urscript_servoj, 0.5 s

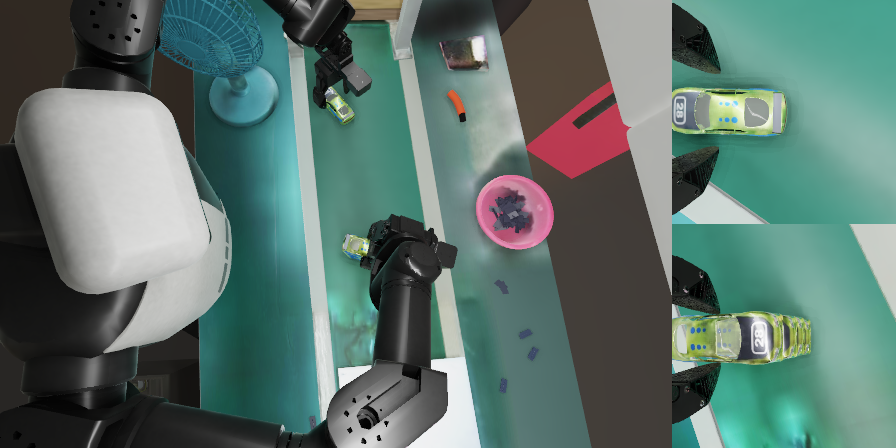R joints -97 -12 125 -87 165 5 -55, 368 19 87, -20 6 -98, -33 -95 1, 51. L joints -64 85 -95 -108 35 47 -32, 309 476 23, 3 -4 -100, -82 -58 0, 74. Camera 284 -103 948, 1 21 -98, 100 -5 0
servoj([-1.6914, -0.2027, 2.1749, -1.5166, 2.8785, 0.0792, -0.9621]) # right
rq_move(114) # right
servoj([-1.1163, 1.4822, -1.6589, -1.8764, 0.6102, 0.8218, -0.5634]) # left
rq_move(52) # left

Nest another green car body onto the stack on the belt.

servoj([-1.6906, -0.1854, 2.2059, -1.4917, 2.8696, 0.1004, -0.9275]) # right
rq_move(122) # right
servoj([-1.1039, 1.4572, -1.6682, -1.8463, 0.6163, 0.8097, -0.5510]) # left
rq_move(78) # left
